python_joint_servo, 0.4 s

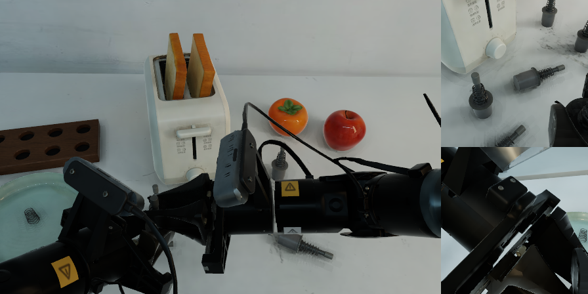R joints 33 106 -55 -65 -56 37, 276 89 172, 10 98 -19, 99 -11 -2, 14. L joints -36 71 -24 -2 -14 1, 276 94 135, 70 -51 -50, -59 -81 0, 26. Camera 19 29 507, 73 -2 -68, -1 -100 2
right.servo_j([0.583, 1.848, -0.954, -1.131, -0.982, 0.643])
right.gripper.move(0.014)
left.servo_j([-0.624, 1.247, -0.424, -0.042, -0.252, 0.015])
left.gripper.move(0.026)

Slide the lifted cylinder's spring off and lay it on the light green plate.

right.servo_j([0.576, 1.724, -1.050, -1.282, -0.922, 0.887])
right.gripper.move(0.010)
left.servo_j([-0.615, 1.246, -0.422, 0.003, -0.248, -0.024])
left.gripper.move(0.000)
